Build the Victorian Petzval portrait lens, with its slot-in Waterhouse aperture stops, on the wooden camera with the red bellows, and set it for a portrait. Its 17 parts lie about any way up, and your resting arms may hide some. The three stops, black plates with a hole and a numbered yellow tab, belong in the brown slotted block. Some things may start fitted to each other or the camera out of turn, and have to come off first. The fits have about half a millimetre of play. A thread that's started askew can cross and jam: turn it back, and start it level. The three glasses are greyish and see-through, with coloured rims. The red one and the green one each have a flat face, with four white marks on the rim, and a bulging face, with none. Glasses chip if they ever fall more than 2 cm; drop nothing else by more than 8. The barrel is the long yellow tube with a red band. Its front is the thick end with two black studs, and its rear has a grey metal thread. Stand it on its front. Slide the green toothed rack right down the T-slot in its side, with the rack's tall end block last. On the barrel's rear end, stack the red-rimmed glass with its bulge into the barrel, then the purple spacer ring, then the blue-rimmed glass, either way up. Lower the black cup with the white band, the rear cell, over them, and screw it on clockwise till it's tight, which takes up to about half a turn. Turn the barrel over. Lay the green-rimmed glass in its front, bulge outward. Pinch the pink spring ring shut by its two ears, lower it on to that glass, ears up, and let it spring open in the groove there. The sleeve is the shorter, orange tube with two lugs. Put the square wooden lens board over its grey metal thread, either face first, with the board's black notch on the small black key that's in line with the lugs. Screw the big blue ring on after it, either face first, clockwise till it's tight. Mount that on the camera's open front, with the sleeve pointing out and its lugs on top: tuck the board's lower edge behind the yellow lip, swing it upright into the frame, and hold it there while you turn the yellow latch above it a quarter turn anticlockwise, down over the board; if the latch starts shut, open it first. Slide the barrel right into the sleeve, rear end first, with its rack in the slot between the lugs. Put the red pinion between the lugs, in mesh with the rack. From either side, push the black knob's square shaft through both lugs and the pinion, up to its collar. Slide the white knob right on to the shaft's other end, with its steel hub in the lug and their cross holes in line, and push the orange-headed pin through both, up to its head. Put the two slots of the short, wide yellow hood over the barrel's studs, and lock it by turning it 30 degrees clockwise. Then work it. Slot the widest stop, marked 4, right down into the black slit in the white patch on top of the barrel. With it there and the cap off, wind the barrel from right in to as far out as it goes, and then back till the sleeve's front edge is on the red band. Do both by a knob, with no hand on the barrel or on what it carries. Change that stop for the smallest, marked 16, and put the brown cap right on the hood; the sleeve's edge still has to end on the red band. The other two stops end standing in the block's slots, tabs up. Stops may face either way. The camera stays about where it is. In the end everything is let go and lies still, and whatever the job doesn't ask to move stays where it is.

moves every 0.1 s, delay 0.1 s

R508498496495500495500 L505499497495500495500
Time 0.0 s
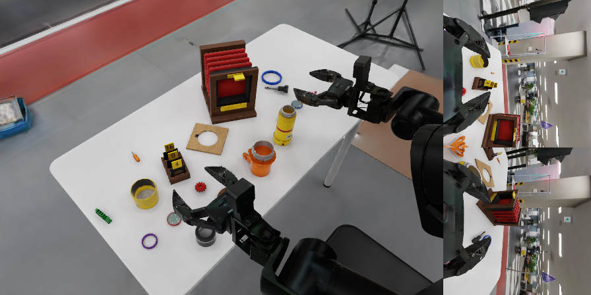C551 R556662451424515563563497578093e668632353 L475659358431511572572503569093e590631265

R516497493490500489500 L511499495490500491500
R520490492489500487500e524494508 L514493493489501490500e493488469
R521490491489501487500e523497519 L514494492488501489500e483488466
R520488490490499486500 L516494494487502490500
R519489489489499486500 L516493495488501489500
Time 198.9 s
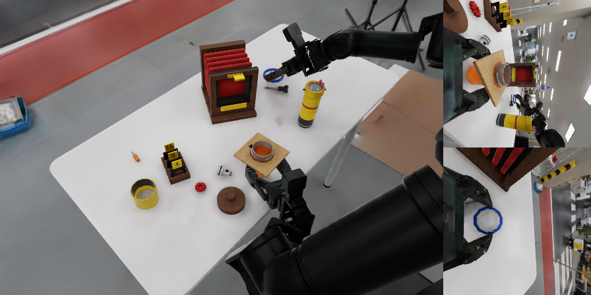C551 R547698503456572554577499564078e640614426 L526689395467513593594501534062e523624285

R497459502501495501490 L501500500500490500490
R494466489501492502490 L501500501500490499490
R493472478501489502490 L501500501500490499490
R494480469500488501490 L501500500501490500490
R495485467501488500490 L501500501501495500490
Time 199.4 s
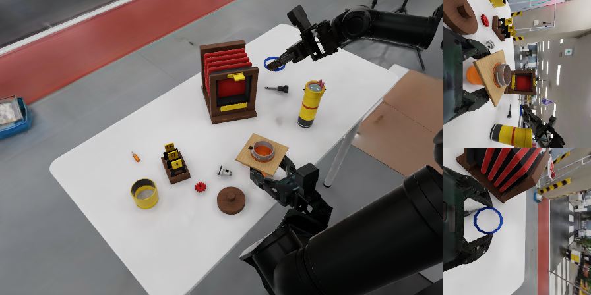C551 R545681496447571547567500575078e650610430 L526689394447513584585501553062e528628288

R494489464501488500490
R494492462500488500490
R496494475500492501490
R496493476500492501490
R496493469500490500490
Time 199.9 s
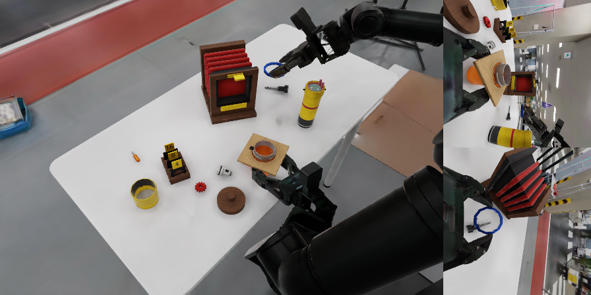C551 R543676481440571536552500586078e658608431 L526689395445512583583500555062e530629289

R494491463500488501490
R496494476500492501490
R497494477501492500490
R496492469501490500490
R494491462500488501490e506500498
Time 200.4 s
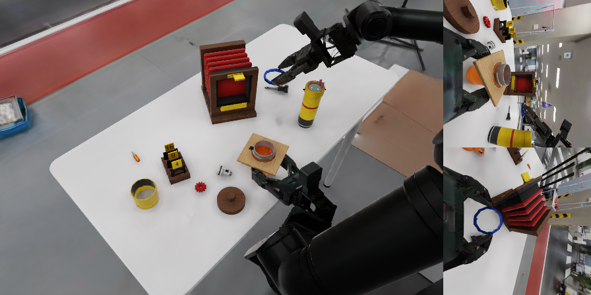C551 R541674466434571526537500593078e662607431 L526689395445512583583500555062e530629289

R497494475500492500490
R497493477500493500490
R494490471500490501490
R494490464500488501490
R496492477501492501490
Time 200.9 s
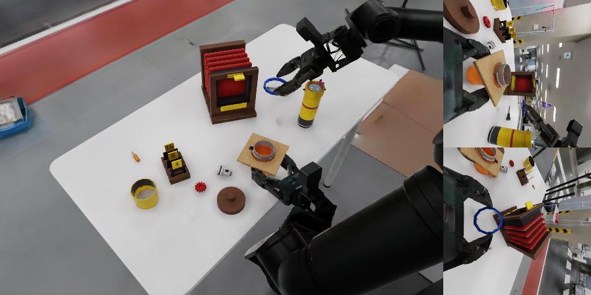C551 R540671450431571513520501598078e664606431 L526689395445512583583500555062e530629289

R495492476501492501490
R495491470501490501490
R494489463500488501490
R496492476500492500490
R495492477501492501490
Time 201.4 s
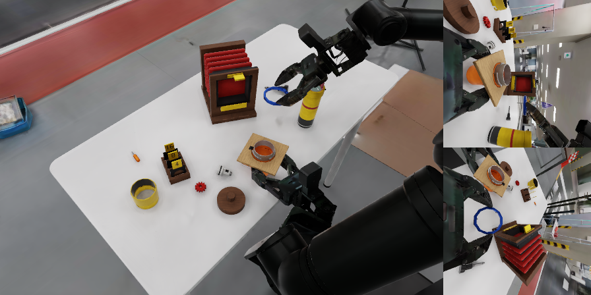C551 R538669436429570503505501600078e664605432 L526689395445512583583500555062e530629289

R494491470501490501490
R494490462500488501490
R495491476500492501490
R495492476500492501490
R494491469500489501490
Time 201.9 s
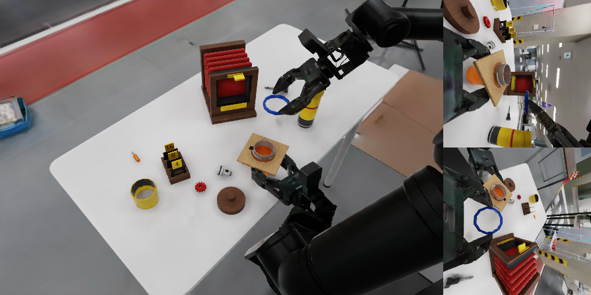C551 R536666422429570491488500599078e662605433 L526689395445512583583500555062e530629289

R493489462500488501490
R495491475501492501490e493504499
R495492474500492501490e492505498
R494492468500490501490
R493491462500488501490
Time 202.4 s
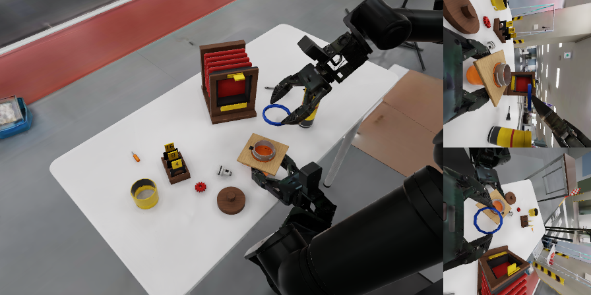C551 R535663407432570479471500596078e658606432 L526689395445512583583500555062e530629289

R495493475500492501490
R491505481500492501490
R488514481500490501490
R488516480500490500490
R490512485500493500490
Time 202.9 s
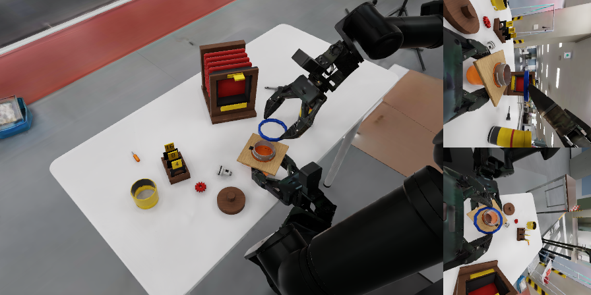C551 R531666395436570468455500589078e652607432 L526689395445512583583500555062e530629289

R491510491500495501490
R493509495500496501490
R495508497
R495505497500498500490
R495504496500497500490
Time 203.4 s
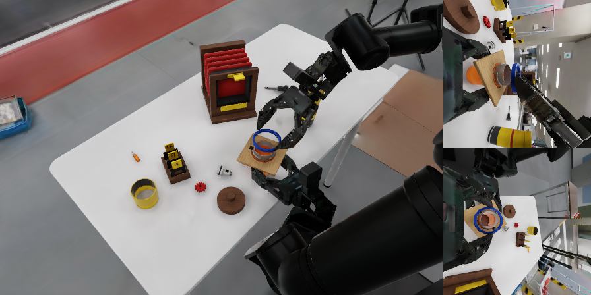C551 R528672391439570463449501586078e647609431 L526689395445512583583500555062e530629289

R494504497
R495504498500498501490
R496504497
R497502499
R498499498
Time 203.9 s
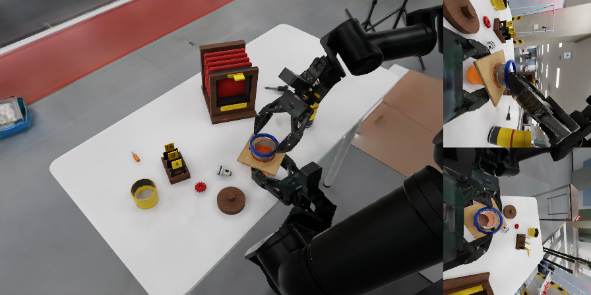C551 R526675390440570461446501584078e645609431 L526689395445512583583500555062e530629289

R498498499
R498497499
R499497499
R499497499
R499498500
R499498500
R499498500
R499497499
R499497499
R499498500
R499498500
R499498500
R499498500
R499498500
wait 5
R501503500
R503505499500499499490
R504506500
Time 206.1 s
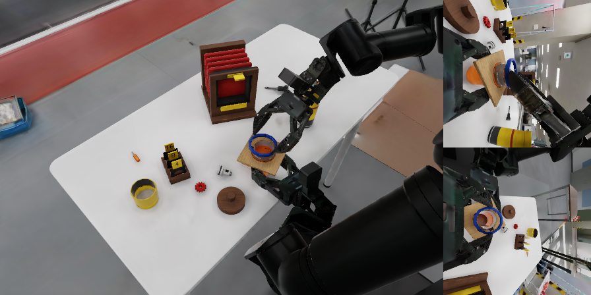C551 R526675389440569461446500584078e644610430 L526689395445512583583500555062e530629289

R502507501
R500508501
R501506500
R501503499
R501502499
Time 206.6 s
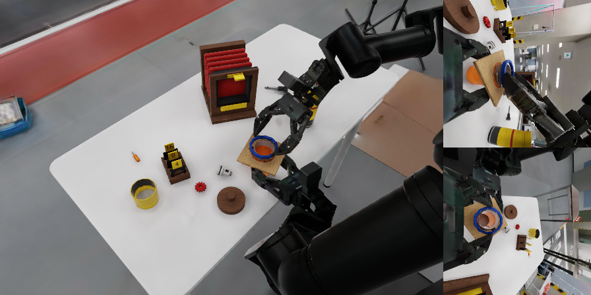C551 R526677390440570461445500584078e644610430 L526689395445512583583500555062e530629289

R501502499
R501502499
R501502499
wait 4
R500501499
R501502499501500499490
R501503499
R500503500
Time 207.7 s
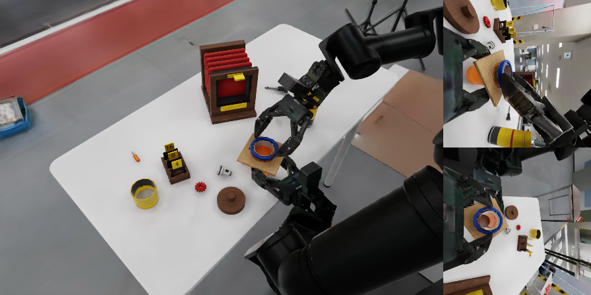C551 R527678389441571461445501584078e644610430 L526689395445512583583500555062e530629289

R500504500
R499505500
R500504499
R500504499
R500503500
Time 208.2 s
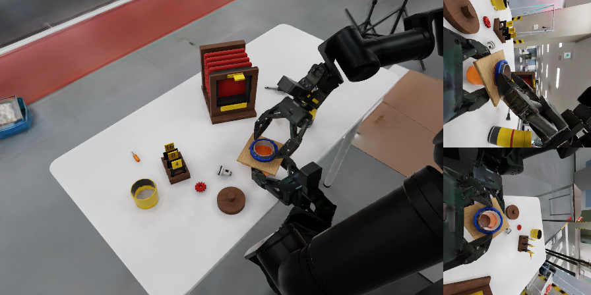C551 R527680389441571461445500584078e644611430 L526689395445512583583500555062e530629289

R500503500
R500502500
R500502499
R500503499
R500503499
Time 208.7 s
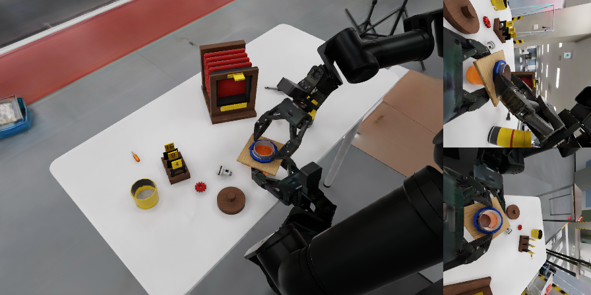C551 R527681389441571461445500584078e644611429 L526689395445512583583500555062e530629289

R500503500
R501503500
R500500500
hold
R500499500
R501498501
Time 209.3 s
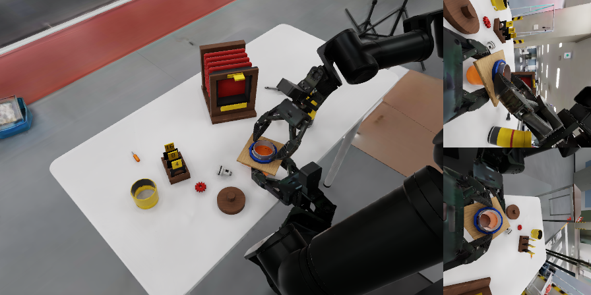C551 R526682389441571461445500584078e644611429 L526689395445512583583500556062e530629289

hold
hold
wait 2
R500500501500506500490
R499500501500512500490
R500499500500516501490
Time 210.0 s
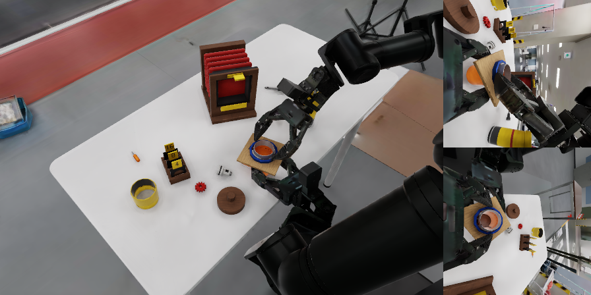C551 R526682390439571465450500587078e645612428 L526689395445512583583500555062e530629289

R500499500500518501490
R500500500499518500490
R500500500499518500490
R500500501499519500490
R500500500499519500490
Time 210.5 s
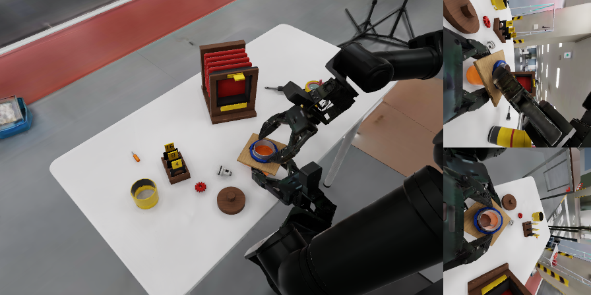C551 R526681391431571487482500598078e649621419 L526689395445512583583500555062e530629289

R500500501499519500490
R500500500499519500490
R500501500499518500490
R500501500499516501490
R501500500499515501490e500515466
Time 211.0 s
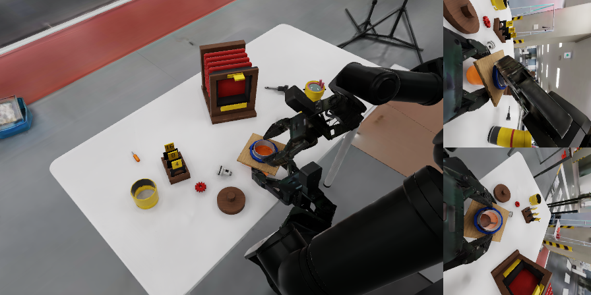C551 R526681392430571511515500599078e649630404 L526689395445512583583500555062e530629289

R501500500499515500490e498513467
R501501499499514500490
R500501500499512500490
R500501500499512500490
R500501500499512500490
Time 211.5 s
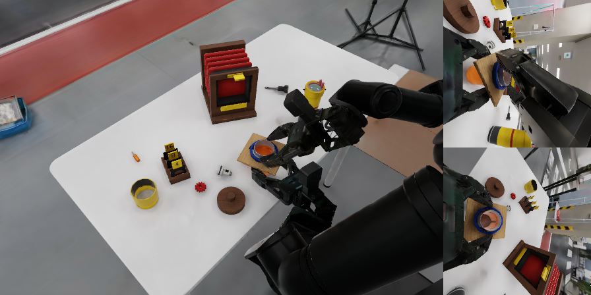C551 R527681392435571528539500592078e648635391 L526689395445512583583500555062e530629289

R500501499499511500490e495502489
R500500500500510500490e495501495
R500500500501509500490
R500500500500509500490
R500500499499506500490
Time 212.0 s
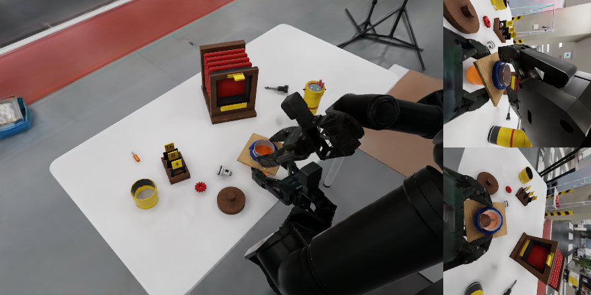C551 R527682393441571539556500583078e646637384 L526689395445512583583500555062e530629289

Re499500503
Re500499506
hold
hold
hold
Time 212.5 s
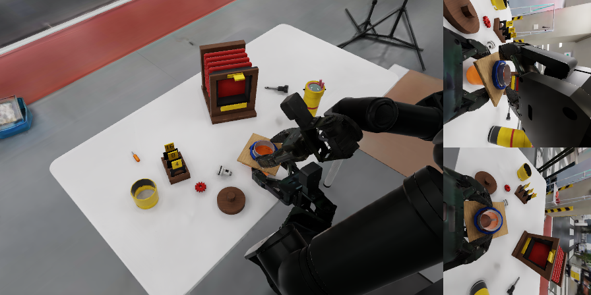C551 R527682393443571541559500581078e645637383 L526689395445512583583500555062e530629289

R499500500500500501514
R500500500500500501512
R500500500500500500510
R500500500500500500506
hold
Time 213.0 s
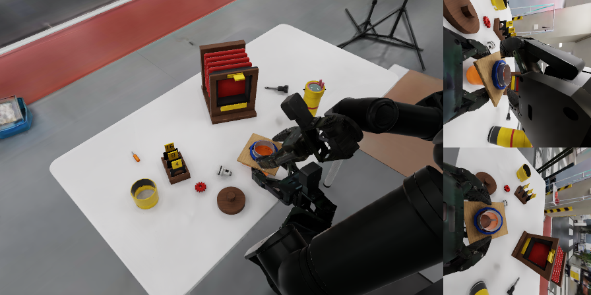C551 R527682393442571541559501581089e645637384 L526689395445512583583500555062e530629289

hold
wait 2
R500500500501492500500
R500500499501485500500
R500499503501483499500
R499498502501483500500
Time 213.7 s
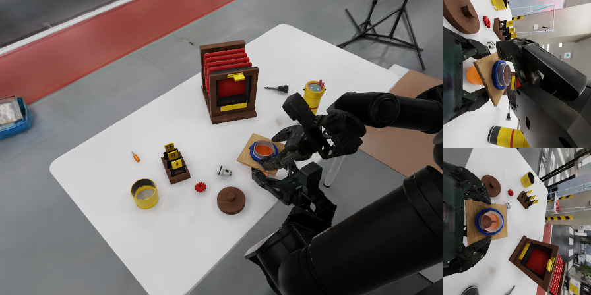C551 R527682391437571532546501589090e647635390 L526689395445512583583500555062e530629289

R499497503501483501500e505487538
R500499502501483500500e504485537
R499498503502482500500
R499498501502482500500
R500499504502491500500
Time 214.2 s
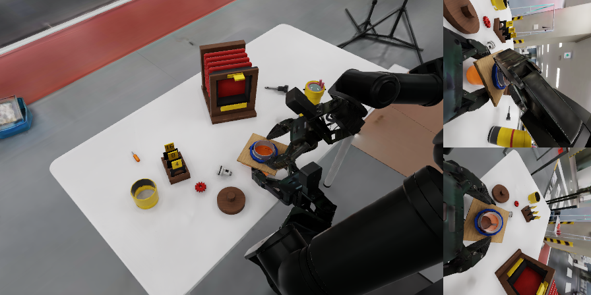C551 R526682390430571510515502599090e649629406 L526689395445512583583500555062e530629289

R500499504
R500500500500500500460
R500500500500500500460
R500500500500500500460
R500501499500499500460
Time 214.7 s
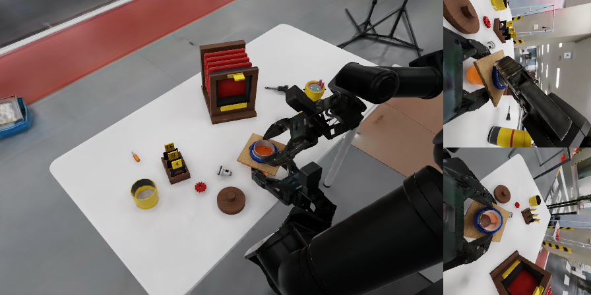C551 R526681391429570507511500599078e649627410 L526689395445512583583500556062e530629289

R501501500500499500460
R500500500500500500460
hold
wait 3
R501500500500504500490
R501500500500508500490
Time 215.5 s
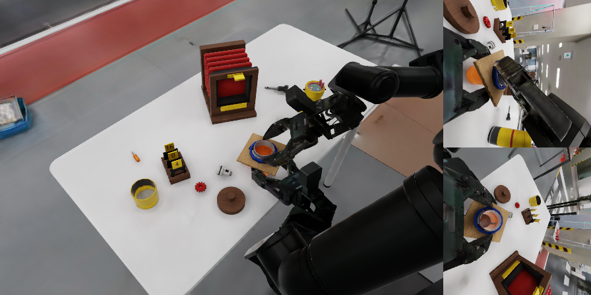C551 R526681391429570508511500599078e649627410 L526689395445512583583500556062e530629289

R500501500499509500490
R500501500499509500490
R500500500499510500490
R501500500499510500490
R501500500499510500490
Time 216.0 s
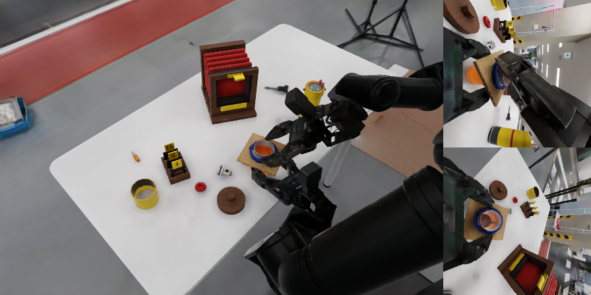C551 R526681392431570518526500597078e649631403 L526689395445512583583500555062e530629289

R500500500500500500490
R500500500500500500490
R501500502
hold
hold
